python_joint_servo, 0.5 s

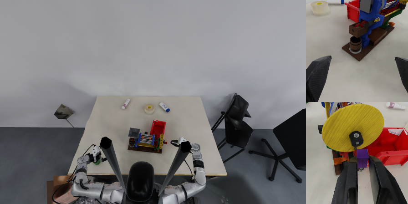R joints -55 -74 42 29 62 -9 71, 334 -177 171, 35 87 -35, 94 -32 13, 11. L joints -47 107 -85 17 -105 -37 -71, 253 274 167, 58 -75 -32, -79 -61 2, 81. Camera -49 -47 1061, 65 3 -76, 6 -100 1
right.servo_j([-0.954, -1.290, 0.731, 0.513, 1.091, -0.161, 1.242])
right.gripper.move(0.011)
left.servo_j([-0.825, 1.869, -1.480, 0.289, -1.835, -0.639, -1.242])
left.gripper.move(0.081)

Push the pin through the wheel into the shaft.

right.servo_j([-0.956, -1.199, 0.631, 0.411, 1.141, -0.076, 1.171])
right.gripper.move(0.000)
left.gripper.move(0.082)
